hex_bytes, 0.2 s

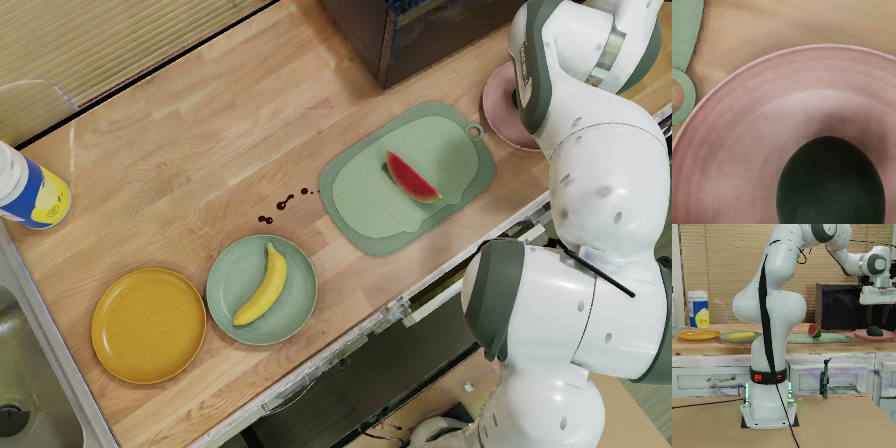R 394 909 479, -1 100 -2, 51 2 86, 84. Camera 991, 0 97 25, 100 0 0

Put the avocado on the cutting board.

8687FE9078058007F7133
